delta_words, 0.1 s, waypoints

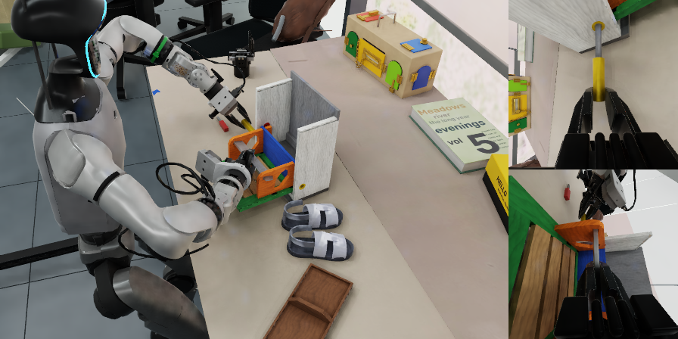R -9 674 802, 26 17 95, 21 -97 12, 6. L -19 720 981, 68 70 -21, -72 58 -39, 15. Camera 767, 0 67 75, 100 0 0

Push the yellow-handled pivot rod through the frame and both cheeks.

R away 1 tipaway 0 close 6 L right 4 down 1 near 4 tipaway 0 close 15
